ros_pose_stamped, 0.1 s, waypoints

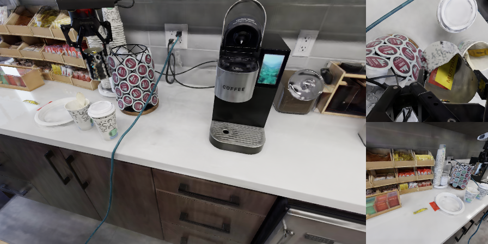R 582 -99 288, 1 1 -100, -74 67 0, 68. Camera 78 -567 478, 76 24 -61, 29 -96 0
pose: {position: {x: 0.5825, y: -0.0993, z: 0.2881}, orientation: {x: -0.404, y: 0.915, z: 0.003, w: 0.006}}
gripper: {position: 0.0682}

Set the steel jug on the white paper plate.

pose: {position: {x: 0.5736, y: 0.0081, z: 0.3336}, orientation: {x: -0.367, y: 0.930, z: -0.001, w: -0.003}}
gripper: {position: 0.0275}
